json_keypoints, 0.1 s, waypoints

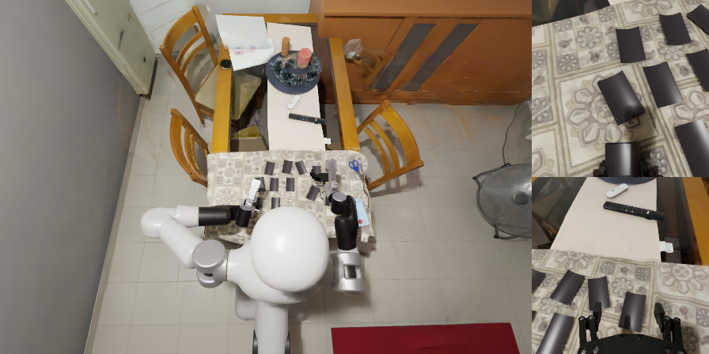R 462 -216 138, 79 15 -59, 18 -98 0, 69. L 306 118 25, 46 -12 -88, -25 -97 0, 48. Camera 40 51 1278, 31 1 -95, 5 -100 1
{"right": {"points": [366.8, -234.1, 208.3, 453.8, -172.0, 137.8, 470.3, -259.9, 137.4]}, "left": {"points": [250.9, 132.4, 131.1, 297.2, 85.6, 25.2, 313.9, 151.0, 25.1]}}

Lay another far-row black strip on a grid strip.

{"left": {"points": [251.0, 133.0, 127.2, 297.8, 88.0, 21.3, 313.5, 150.1, 21.2]}}
